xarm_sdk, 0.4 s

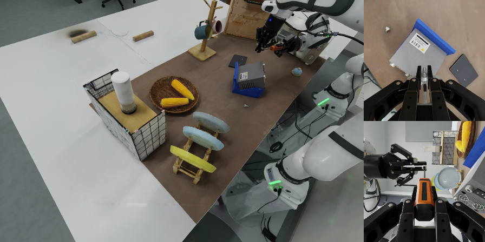R 435 -55 239, 30 95 11, 3 11 -99, 25. L 485 86 261, 4 9 -99, 93 -36 1, 13. Camera 254 958 743, 34 -44 -83, -72 -69 8
right.set_servo_cartesian([434.7, -54.6, 238.8, -83.7, 0.2, -17.5])
right.set_gripper_position(241)
left.set_servo_cartesian([484.9, 85.8, 261.2, 179.5, -5.8, 68.9])
left.set_gripper_position(131)

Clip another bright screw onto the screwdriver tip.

right.set_servo_cartesian([434.6, -54.7, 238.9, -83.6, 0.1, -17.5])
right.set_gripper_position(3)
left.set_servo_cartesian([482.9, 75.7, 258.9, 179.9, -4.8, 67.9])
left.set_gripper_position(1)
